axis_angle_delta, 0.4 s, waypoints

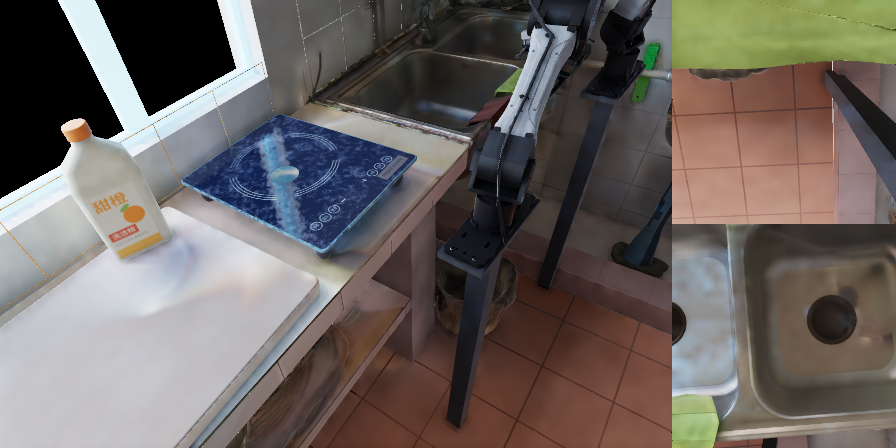R 271 -358 314, 47 1 -88, 0 -100 -1, 98. L 93 -174 33, 14 3 -99, 1 -100 -3, 98. Camera -201 847 542, 54 -50 -68, -75 -66 -12

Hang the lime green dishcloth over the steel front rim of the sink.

right position: 0.0 0.0 0.0; gripper: 9.8
left position: 3.3 13.1 12.1; rotation: -0.31 -0.95 0.10 13.0; gripper: 9.8
